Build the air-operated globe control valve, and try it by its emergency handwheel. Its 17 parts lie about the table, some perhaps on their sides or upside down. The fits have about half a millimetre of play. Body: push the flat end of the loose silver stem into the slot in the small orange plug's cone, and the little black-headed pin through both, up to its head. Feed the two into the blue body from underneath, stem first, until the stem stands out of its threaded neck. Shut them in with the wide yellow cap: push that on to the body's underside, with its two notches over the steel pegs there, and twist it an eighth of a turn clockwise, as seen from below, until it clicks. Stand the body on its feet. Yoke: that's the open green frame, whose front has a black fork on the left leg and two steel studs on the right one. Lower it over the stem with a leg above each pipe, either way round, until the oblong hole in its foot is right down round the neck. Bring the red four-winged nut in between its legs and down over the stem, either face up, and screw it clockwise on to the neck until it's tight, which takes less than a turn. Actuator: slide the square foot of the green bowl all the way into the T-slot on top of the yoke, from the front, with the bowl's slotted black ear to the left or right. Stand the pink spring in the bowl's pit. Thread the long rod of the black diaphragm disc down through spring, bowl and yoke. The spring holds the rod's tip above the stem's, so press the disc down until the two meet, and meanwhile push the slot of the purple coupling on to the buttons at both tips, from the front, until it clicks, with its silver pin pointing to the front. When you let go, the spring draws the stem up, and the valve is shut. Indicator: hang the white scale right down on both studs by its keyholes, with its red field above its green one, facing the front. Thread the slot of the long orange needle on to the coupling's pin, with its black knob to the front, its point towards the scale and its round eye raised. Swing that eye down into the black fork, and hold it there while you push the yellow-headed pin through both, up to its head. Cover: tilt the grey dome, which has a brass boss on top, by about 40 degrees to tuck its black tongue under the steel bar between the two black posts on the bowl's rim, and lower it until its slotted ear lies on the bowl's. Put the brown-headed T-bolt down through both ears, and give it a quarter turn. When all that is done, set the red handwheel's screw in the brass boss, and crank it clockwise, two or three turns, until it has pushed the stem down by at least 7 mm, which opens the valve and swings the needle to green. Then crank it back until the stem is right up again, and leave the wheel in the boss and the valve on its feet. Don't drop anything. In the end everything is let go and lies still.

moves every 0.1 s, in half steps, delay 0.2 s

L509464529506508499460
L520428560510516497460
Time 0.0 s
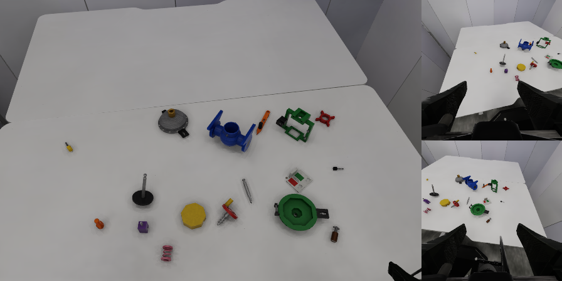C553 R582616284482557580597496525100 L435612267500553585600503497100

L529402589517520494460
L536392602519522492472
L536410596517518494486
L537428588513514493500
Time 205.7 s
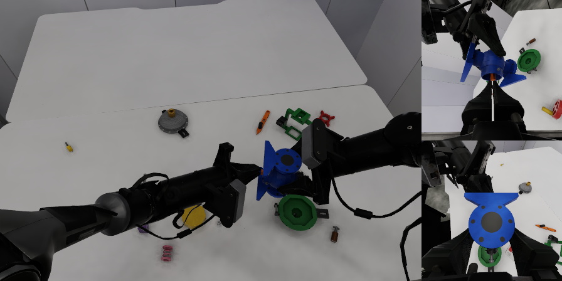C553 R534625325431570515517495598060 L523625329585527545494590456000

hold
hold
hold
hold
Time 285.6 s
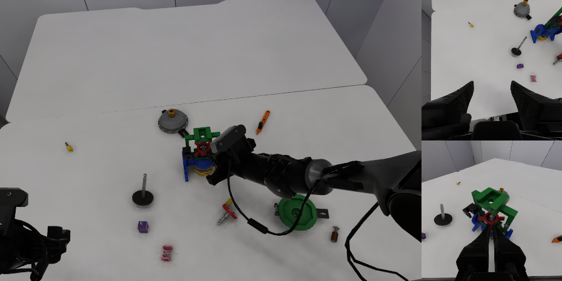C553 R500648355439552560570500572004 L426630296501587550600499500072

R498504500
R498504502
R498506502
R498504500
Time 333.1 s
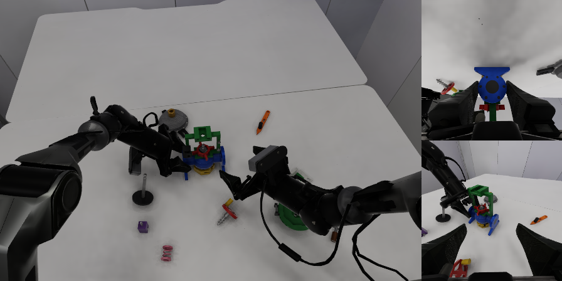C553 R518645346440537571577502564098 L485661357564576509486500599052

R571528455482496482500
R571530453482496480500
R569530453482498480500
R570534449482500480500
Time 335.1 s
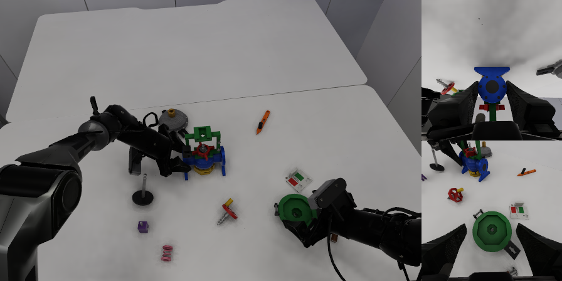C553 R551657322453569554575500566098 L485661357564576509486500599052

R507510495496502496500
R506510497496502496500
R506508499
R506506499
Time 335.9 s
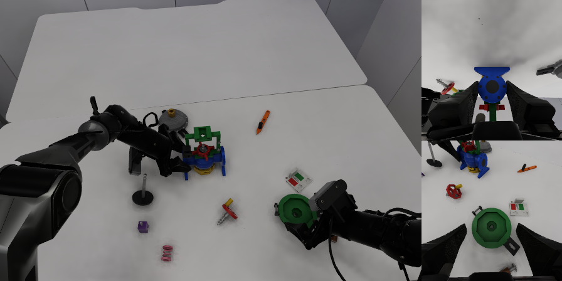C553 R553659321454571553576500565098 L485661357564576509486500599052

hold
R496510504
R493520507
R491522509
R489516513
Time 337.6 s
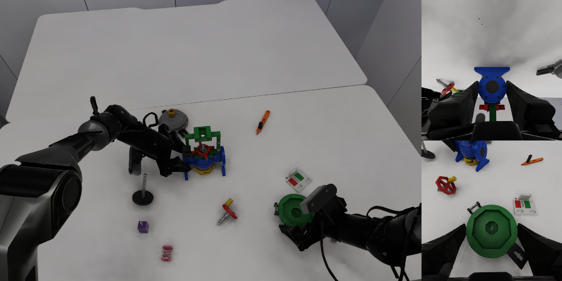C553 R551666323455572553576499565098 L485661357564576509486500599052

hold
hold
hold
hold
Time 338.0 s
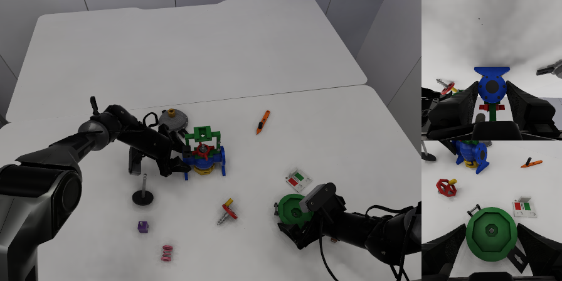C553 R550666324454571554576500565098 L485661357564576509486500599052

R500500500500500500460
R500500500500500500460
R500500500500500500460
R500500500498500500460
R500500500500500500460
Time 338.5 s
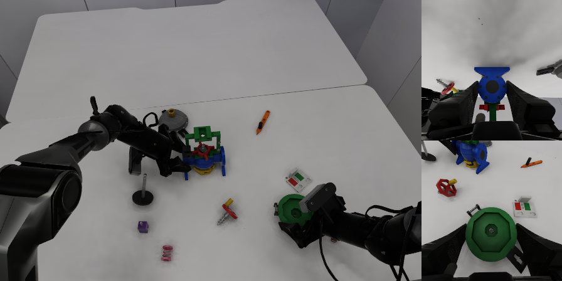C553 R550666324454571554576500565092 L485661357564576509486500599052

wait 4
R510464503504502498490
R519428510508504497490
R521414548521508494490
R519418584529512489490
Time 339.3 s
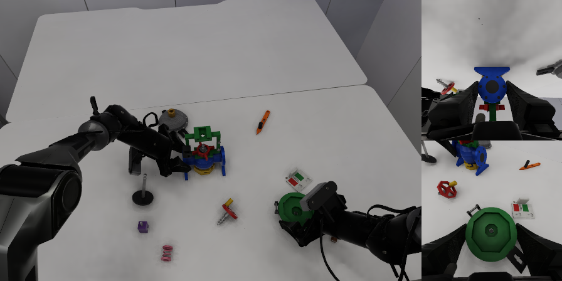C553 R551662325455570555576498565092 L485661357564576509486500599052

R513418608534516485490
R508414615534518485490
R479418606523514488490
R454422596515508490490
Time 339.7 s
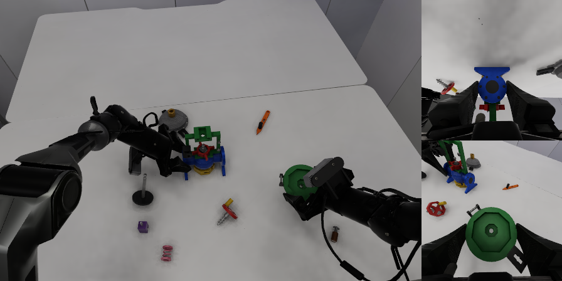C553 R553649338462563568579484559092 L485661357564576509486500599052

R435442566504500496490
R428460539496494500490
R423470522492490503490
R446482513494492501490
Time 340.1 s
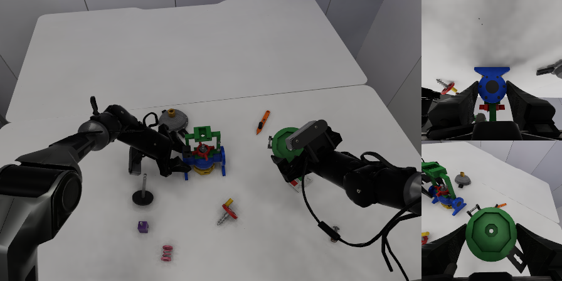C553 R543636354466557575580476555092 L485661357564576509486500599052

R445482506494492503490
R435478503494490503490
R419472504491488505490
R441478502494490503490
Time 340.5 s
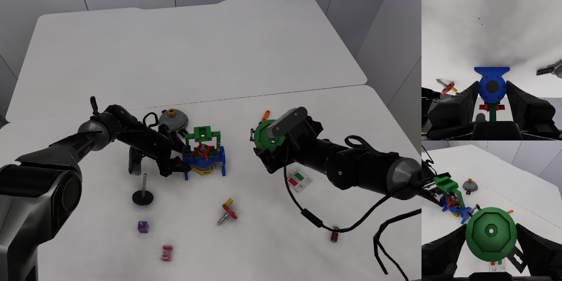C553 R534634356462559571578479559092 L485661357564576509486500599052

R440478498494490503490
R432478495494490503490
R418472491492488503490
R442478494494492501490
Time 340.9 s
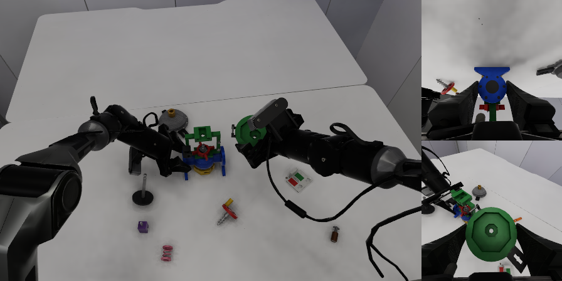C553 R523630356456561566574483565092 L485661357564576509486500599052

R443480490492492501490
R437482485492490501490
R429482483490488503490
R441484484492490503490
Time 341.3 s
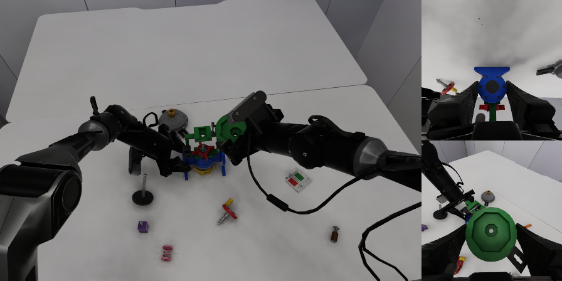C553 R511627355451563560570487570092 L485661357564576509486500599052

R455498487490492501490
R465510490488492501490
R469516491488492501490
R473514491490494501490
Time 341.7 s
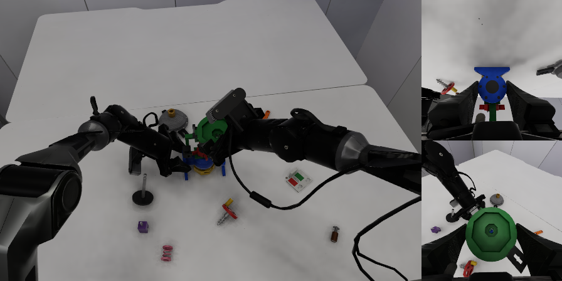C553 R502626353448565555567492574092 L485661357564576509486500599052

R477508492492494499490
R481504494494496499490
R485502494494496499490
R485504494494496501490
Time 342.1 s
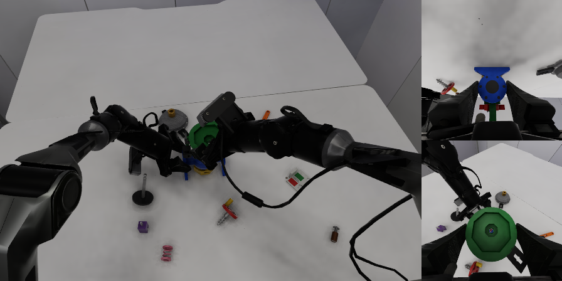C553 R498630351446569549564496576092 L485661357564576509486500599052

R485504494494496501490
R486502497496496502490
R490498497
R494494497
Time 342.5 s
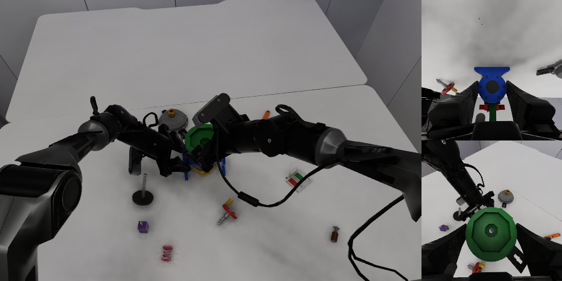C553 R496631351445570546563499577092 L485661357564576509486500599052

R496494498
R496494498
R496494498
R498494498
R500496500
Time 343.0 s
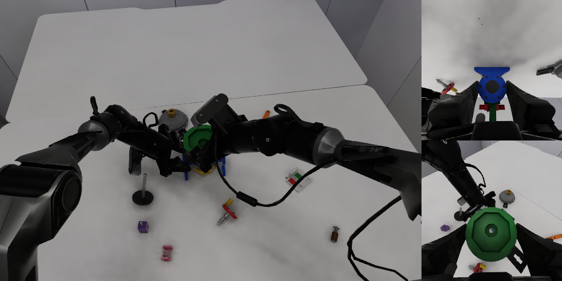C553 R495631350445570545563499578092 L485661357564576509486500599052

hold
R500496500
hold
hold
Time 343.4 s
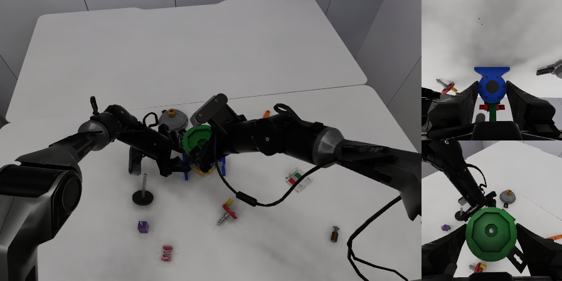C553 R495631350445570544562500578092 L485661357564576509486500599052

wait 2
R503496506500498500490
R505494511500496498490
R505496511
R507500511
R507506509
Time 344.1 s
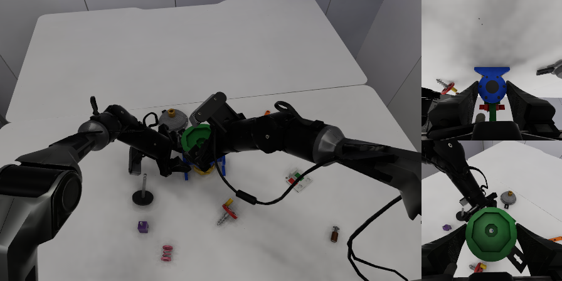C553 R494630350444570544561499580092 L485661357564576509486500599052

R507508507
R506508505
R506508505
R506506505
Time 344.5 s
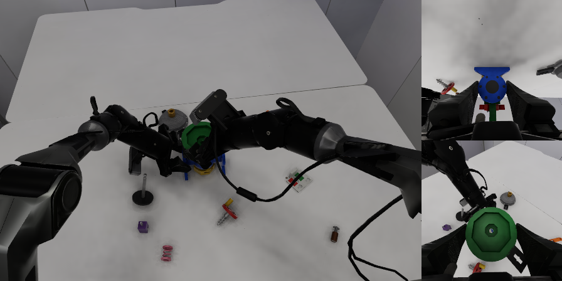C553 R495630351444570543560499580092 L485661357564576509486500599052

R504504502
hold
hold
hold
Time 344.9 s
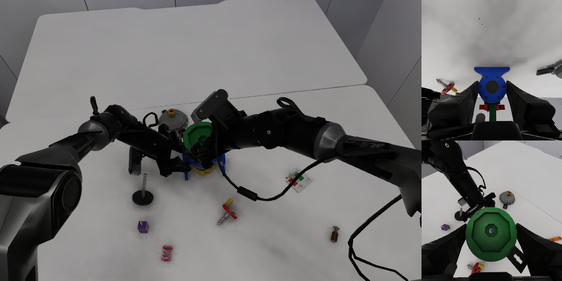C553 R495630351444571543561499579092 L485661357564576509486500599052

R500502502
R500502504
R499502506
R499498506
R499496508
R499496508
R497498508
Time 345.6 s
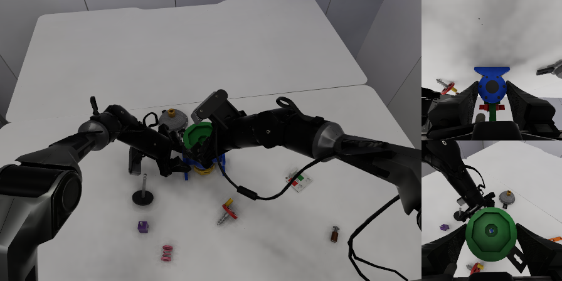C553 R495631352444571543561499579092 L485661357564576509486500599052

R497498506
R498498504
hold
hold
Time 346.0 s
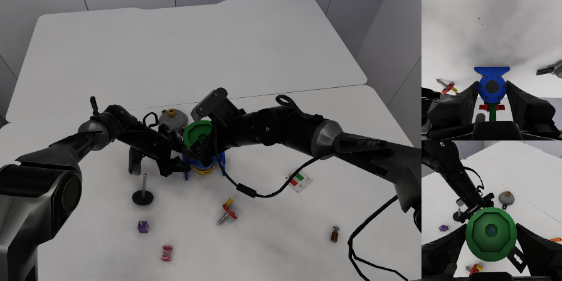C553 R495631353444571543561499579092 L485661357564576509486500599052

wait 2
R499498506
R499498508
R499498510
R499498510
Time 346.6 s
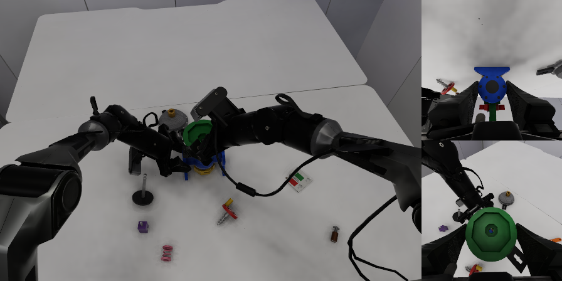C553 R495631354444571543561499579092 L485661357564576509486500599052

R499498508
R499498508
R499498508
R499498508
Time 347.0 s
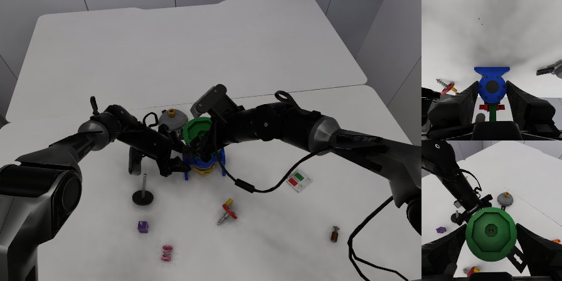C553 R495631356444571544561499579092 L485661357564576509486500599052

R499498508
R499498508
R499498508
R499498510
